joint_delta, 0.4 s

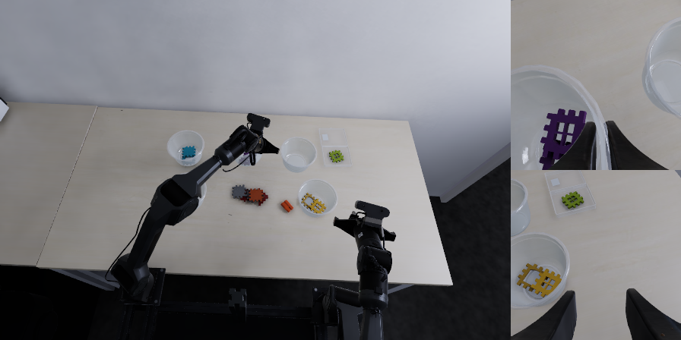R joints -9 42 -29 -1 35 2, 226 -340 217, 74 -13 -66, -17 -99 0, 36. L joints -36 134 -123 8 54 -23, 491 -21 150, 50 -19 -85, -29 -96 5, 7. Camera -129 -45 1052, 50 3 -87, 10 -99 2

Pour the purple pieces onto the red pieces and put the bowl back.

R500500500500500500501 L533424615201494507496
